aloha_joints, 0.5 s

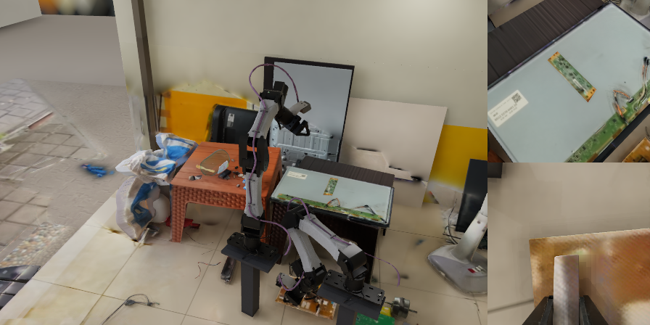R joints 67 174 42 73 -12 -22, 77 73 -301, 1 54 -84, 100 3 3, 13. L joints 11 89 114 -76 30 33, 358 186 351, 63 -39 -67, -53 -84 -1, 88. Camera -1042 -399 1039, 74 45 -49, 52 -85 0
[0.191, 1.546, 1.986, -1.327, 0.530, 0.570, 0.99, 1.175, 3.040, 0.726, 1.282, -0.204, -0.378, 0.14]

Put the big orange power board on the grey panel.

[0.191, 1.546, 1.986, -1.327, 0.530, 0.570, 1.00, 1.084, 2.551, 0.562, 0.912, -0.233, -0.405, 0.00]
